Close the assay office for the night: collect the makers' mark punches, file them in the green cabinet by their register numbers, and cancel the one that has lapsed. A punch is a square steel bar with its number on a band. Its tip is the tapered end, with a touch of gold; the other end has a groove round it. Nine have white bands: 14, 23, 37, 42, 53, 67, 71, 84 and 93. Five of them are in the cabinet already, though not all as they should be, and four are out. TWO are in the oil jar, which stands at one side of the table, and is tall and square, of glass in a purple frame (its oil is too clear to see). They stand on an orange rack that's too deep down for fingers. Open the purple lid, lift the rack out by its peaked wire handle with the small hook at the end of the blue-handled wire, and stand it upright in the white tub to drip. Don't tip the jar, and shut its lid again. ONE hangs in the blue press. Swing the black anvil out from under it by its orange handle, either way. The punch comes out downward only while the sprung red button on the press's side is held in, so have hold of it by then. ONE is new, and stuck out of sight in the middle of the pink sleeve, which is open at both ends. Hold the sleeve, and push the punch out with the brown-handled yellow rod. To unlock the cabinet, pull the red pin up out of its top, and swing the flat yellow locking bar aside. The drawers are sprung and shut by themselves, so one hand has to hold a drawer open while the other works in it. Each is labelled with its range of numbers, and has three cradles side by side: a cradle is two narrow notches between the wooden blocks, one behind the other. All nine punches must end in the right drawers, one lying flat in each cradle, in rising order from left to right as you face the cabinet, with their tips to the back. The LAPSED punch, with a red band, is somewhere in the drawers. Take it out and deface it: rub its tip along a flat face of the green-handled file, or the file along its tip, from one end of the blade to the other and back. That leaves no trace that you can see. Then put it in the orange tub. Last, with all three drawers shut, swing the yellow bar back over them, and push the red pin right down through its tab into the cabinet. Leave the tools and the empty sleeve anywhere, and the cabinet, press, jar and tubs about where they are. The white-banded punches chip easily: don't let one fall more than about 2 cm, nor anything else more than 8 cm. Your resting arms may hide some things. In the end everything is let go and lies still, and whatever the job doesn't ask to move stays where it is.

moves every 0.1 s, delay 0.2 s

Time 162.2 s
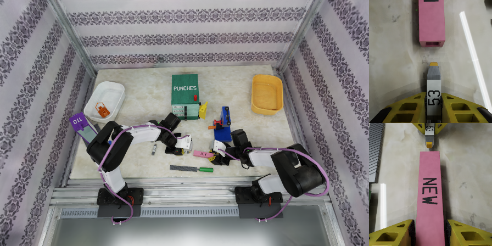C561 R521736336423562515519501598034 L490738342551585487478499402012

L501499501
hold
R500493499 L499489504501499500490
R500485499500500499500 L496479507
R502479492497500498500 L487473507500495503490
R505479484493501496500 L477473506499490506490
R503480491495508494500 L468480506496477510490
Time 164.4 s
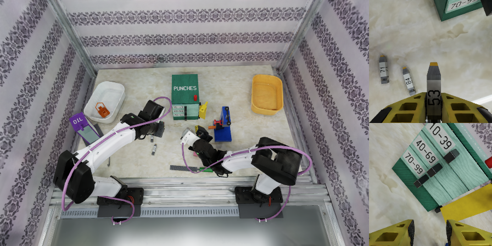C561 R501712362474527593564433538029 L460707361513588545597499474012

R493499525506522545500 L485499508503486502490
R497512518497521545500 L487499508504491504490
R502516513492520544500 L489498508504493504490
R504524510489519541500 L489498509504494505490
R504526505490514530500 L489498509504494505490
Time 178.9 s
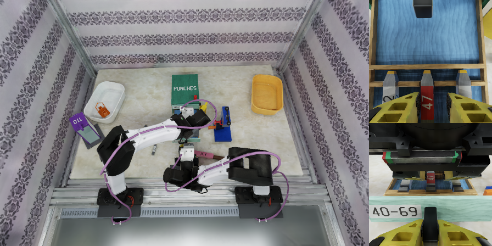C561 R493715343498518598600500502012 L495715364501585553600499500026

L494507495497499502500
L494507495497499502500
L494507495497499502500
L494506495497499502500
L494506495497499503500
L495506495497500502500
L496505496498500502500
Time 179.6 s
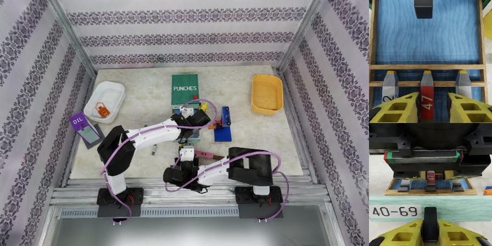C561 R493715343498518598600500502012 L495715364500585553600499501026

L498504497
L498504497
L499504498
L499503498
L499503498
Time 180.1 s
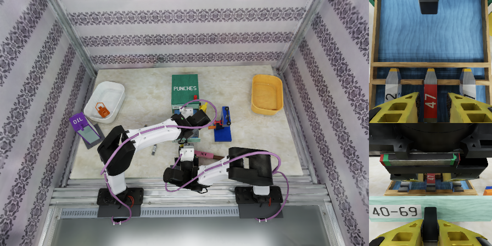C561 R493715343498518598600500502012 L494716364499585552600500502026

L499503498
L499503498
L499503498
L499503498499500501475
L499503498499500500475
L501500499499500499490
L503500500499501499490
L503500499499501499490
L501486499500502499490
L500473498500503499490
L497461498503503501490
L495449499506502502490
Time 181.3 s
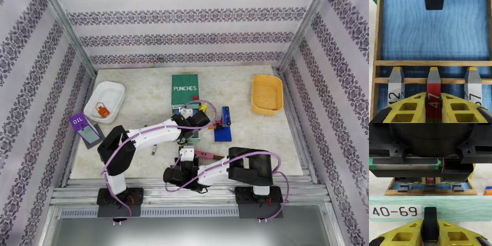C561 R493715343498518598600500502012 L493716363497585552600502502012

L496431512521499502490
L497416523536497501490
L496410546540492496490
L494409567540487490490
L495421580524497488490
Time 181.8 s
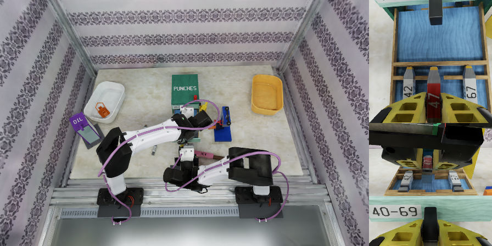C561 R493715343498518598600500502012 L492708363493580560600509501012

L496430586511508488490
L497447581507514491490
L501465572507517494490
L502491547498512497490
L501503530491506497490
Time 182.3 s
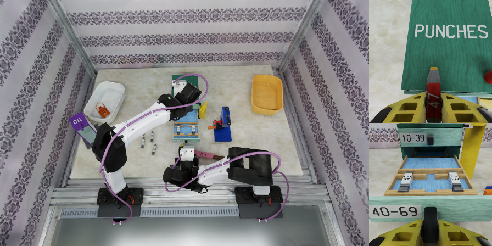C561 R493715343498518598600500502012 L486692389497571570600501503012

L501500517488502496490
L496498506486499497490
L495500507488498498490
L495502508489497498490
L496499512495496498490
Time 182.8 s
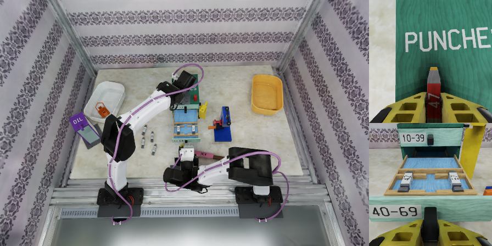C561 R493715343498518598600500502012 L486698396501582557600501496012

L497497517500496499490
L497497515501496499490
L496497514502497499490
L496497512502497499490
L495497512502497499490
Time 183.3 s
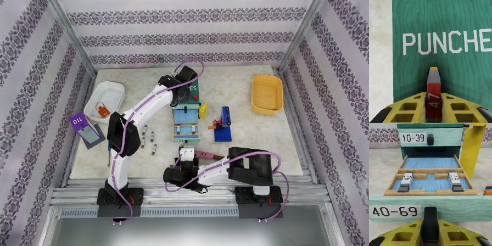C561 R493715343498518598600500502012 L486698397500586551600501497012

L495497512502497499490
L495497512502497499490
L495497510502497499490
L495497509502498499490
L496497508
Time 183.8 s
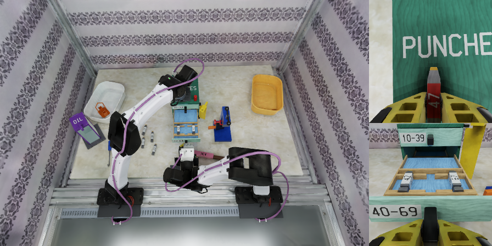C561 R493715343498518598600500502012 L486698398500586551600501498012

L497497506
L498497506
L498497505
L499497504
L500497502
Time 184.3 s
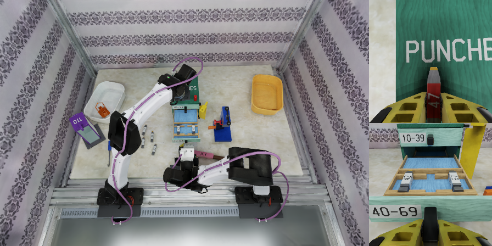C561 R493715343498518598600500502012 L485698400500586551600501499012

L500497502
L501497502
L501497502
L501497501
L500497501
L500497501
L500497501
L500497501
L501498501
L502498500
L502498500
L502498500
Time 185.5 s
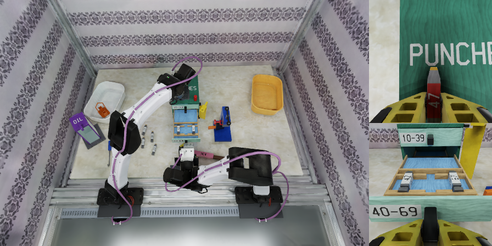C561 R493715343498518598600500502012 L485698400499586552600501500012

L502498500501500499516
L502498500501500499516
L502498500500500499513
L501499498
L501499498
L501499498
